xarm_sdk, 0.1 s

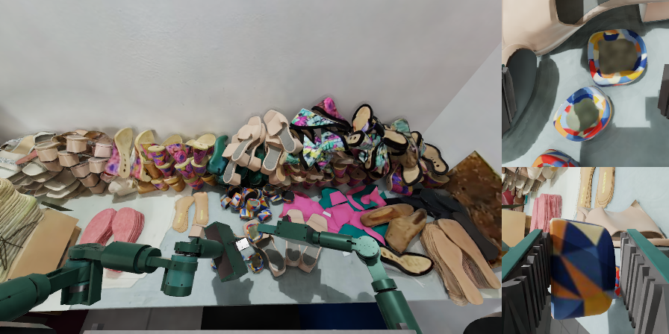R 337 -46 182, 34 84 -43, 16 -50 -85, 32. L 282 26 124, 25 -37 -90, -91 -42 -8, 70. Base. Camera 60 -1 836, 64 0 -77, 0 -100 0
right.set_servo_cartesian([337.2, -45.9, 181.5, -116.5, -17.5, -13.5])
right.set_gripper_position(342)
left.set_servo_cartesian([282.0, 26.1, 124.1, -175.1, -26.0, -67.4])
left.set_gripper_position(745)
base.move(0.0, 0.0, 0.0)

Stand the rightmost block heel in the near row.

right.set_gripper_position(279)
left.set_servo_cartesian([280.5, 24.9, 129.3, -176.6, -26.8, -67.7])
left.set_gripper_position(740)
